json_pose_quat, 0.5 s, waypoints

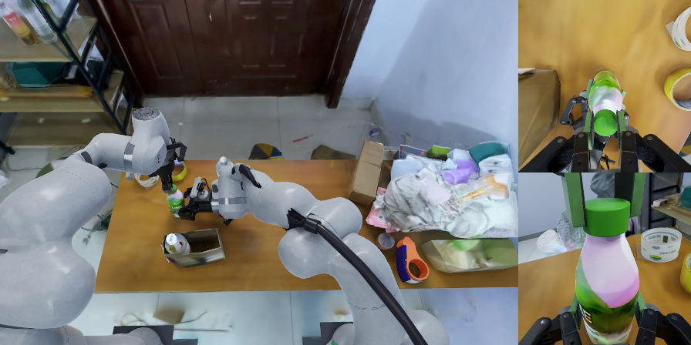R 497 281 68, 10 97 -24, 98 -13 -15, 63. L 513 275 179, -17 6 -98, 96 23 -15, 31. Camera 64 -24 1108, 48 -2 -88, -2 -100 2
{"right": {"position": [0.497, 0.281, 0.068], "rotation": [0.448, -0.624, -0.481, -0.423], "gripper": 0.063}, "left": {"position": [0.513, 0.275, 0.179], "rotation": [0.083, -0.619, -0.780, 0.029], "gripper": 0.031}}

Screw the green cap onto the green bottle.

{"right": {"position": [0.497, 0.280, 0.069], "rotation": [0.447, -0.628, -0.475, -0.423], "gripper": 0.030}, "left": {"position": [0.512, 0.275, 0.169], "rotation": [0.063, -0.819, -0.568, 0.052], "gripper": 0.020}}
